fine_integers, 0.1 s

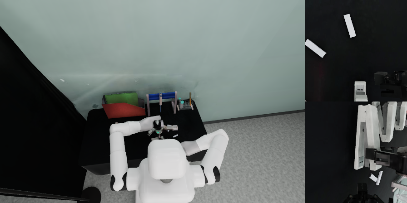R 352 -91 58, 72 17 -67, 67 8 74, 0. L 383 -29 61, 0 -9 -100, -100 -4 1, 20. Camera -119 52 1247, 62 -3 -79, -7 -100 -2
35234,-9108,5845,16231,19054,8989,0,38302,-2873,6056,22112,-21333,914,2010

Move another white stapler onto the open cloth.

35027,-8790,6259,15630,19544,8679,0,38386,-2885,5177,22353,-21162,850,0
